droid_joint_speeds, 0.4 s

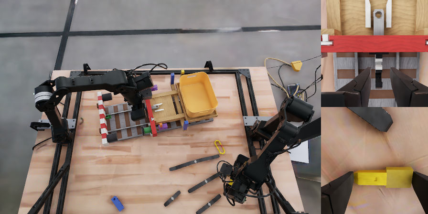R joints 55 93 47 -45 0 85, -201 -319 14, 2 1 -100, 88 -48 1, 64. L joints 16 105 85 -58 1 5, 107 87 133, 4 -24 -97, -98 -20 1, 20. Camera -315 -10 1017, 43 1 -90, -1 -100 -1

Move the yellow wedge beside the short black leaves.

[0.00, -0.06, 0.07, -0.14, 0.00, 0.00, 0.71, 0.00, 0.00, 0.00, 0.00, 0.00, 0.00, 0.74]
